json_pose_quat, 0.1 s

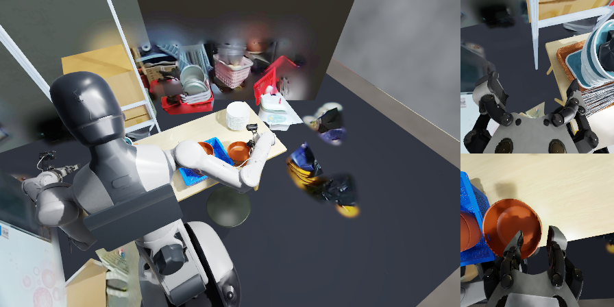R 171 -696 136, 58 -3 -81, -24 -96 -14, 47. L 453 342 238, 79 -22 -58, -26 -96 1, 121. Camera -562 -146 1254, 53 -28 -80, -47 -88 0
{"right": {"position": [0.171, -0.696, 0.136], "rotation": [0.029, -0.942, 0.136, -0.306], "gripper": 0.047}, "left": {"position": [0.453, 0.342, 0.238], "rotation": [0.065, 0.881, -0.116, 0.454], "gripper": 0.121}}

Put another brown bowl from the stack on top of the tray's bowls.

{"right": {"position": [0.170, -0.699, 0.132], "rotation": [0.029, -0.942, 0.135, -0.306], "gripper": 0.048}}
